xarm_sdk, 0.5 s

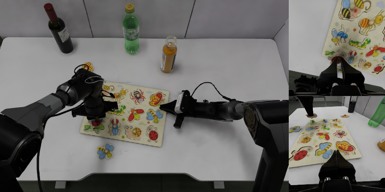R 362 -78 17, 24 85 -46, 96 -27 0, 0. L 297 155 63, -11 4 -99, 24 -97 -6, 11. Camera 9 -3 847, 44 0 -90, 1 -100 1
right.set_servo_cartesian([362.0, -78.3, 17.2, 179.9, -62.4, 74.6])
right.set_gripper_position(0)
left.set_servo_cartesian([296.9, 155.1, 62.7, -176.3, 5.9, 14.0])
left.set_gripper_position(96)

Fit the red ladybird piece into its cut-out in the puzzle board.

right.set_servo_cartesian([359.5, -81.1, 9.8, 180.7, -60.8, 73.8])
left.set_servo_cartesian([286.0, 75.3, 70.1, -177.8, 6.2, 38.2])
left.set_gripper_position(0)
